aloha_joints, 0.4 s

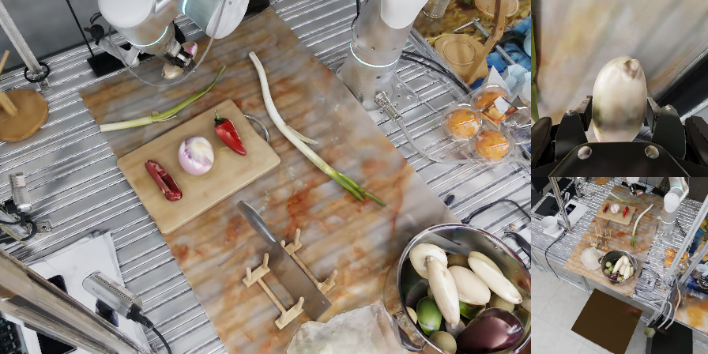R joints -8 -27 -3 127 -36 47 -13, 417 -281 45, -25 -38 -89, 55 -81 19, 58. Camera 623 546 990, -24 -39 -89, -88 48 2
[-0.145, -0.465, -0.057, 2.223, -0.626, 0.828, -0.223, 0.61]

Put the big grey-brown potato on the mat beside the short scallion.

[-0.145, -0.479, -0.061, 2.223, -0.631, 0.836, -0.216, 0.19]
